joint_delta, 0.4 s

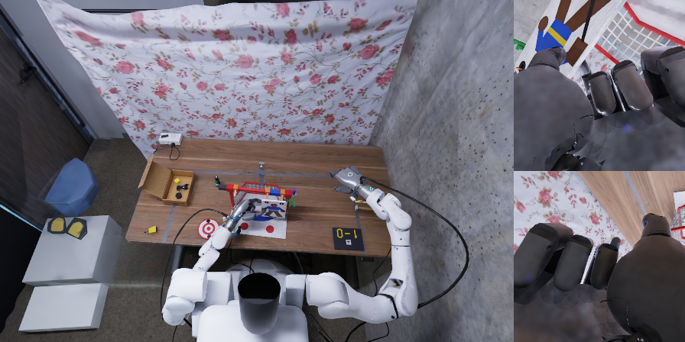R joints -71 -59 33 -107 -27 39 30, 518 -346 321, 41 13 -90, -86 -28 -43, 42, tips -43 -135 237, -42 -187 237, -13 -139 139, 5 -144 129, 24 -149 124. L joints 70 21 18 -99 17 -20 -1, 462 -20 150, 8 -96 -27, 99 11 -7, 18, tips -53 153 223, -52 178 223, -25 148 130, -6 152 122, 13 163 111. Camera -184 -19 1426, 56 3 -82, 3 -100 -1

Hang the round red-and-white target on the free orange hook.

R500500500500500500500503i500500500 L554552449440483562457507t499499500i499502501m500500500
